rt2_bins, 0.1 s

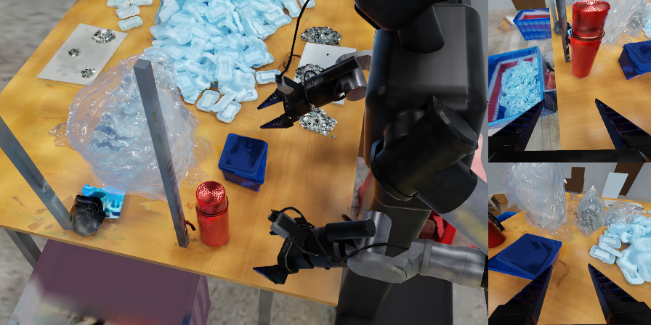R 346 -206 106, 84 28 -46, 34 -94 5, 73. L 239 225 107, 79 -12 -59, -16 -99 -1, 103. Camera 147 784 1139, 16 -61 -78, -97 -25 0

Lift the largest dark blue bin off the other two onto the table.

0 132 132 131 118 139 143 164 128 128 128 128 128 128 0
